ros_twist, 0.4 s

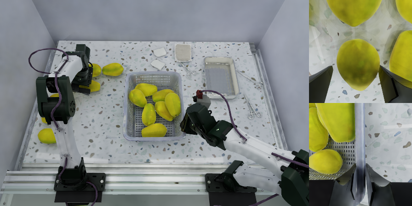R 222 -119 96, 65 26 -71, 2 -94 -33, 14. L 445 336 44, 14 33 -93, 99 -1 15, 78. Camera -159 7 962, 49 0 -87, 1 -100 0

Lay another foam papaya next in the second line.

right_twist: {linear: {x: 0.000, y: 0.000, z: 0.000}, angular: {x: 0.00, y: 0.00, z: 0.00}}
right_gripper: {position: 0.000}
left_twist: {linear: {x: -0.068, y: -0.108, z: 0.084}, angular: {x: -0.04, y: 0.12, z: -0.59}}
left_gripper: {position: 0.079}
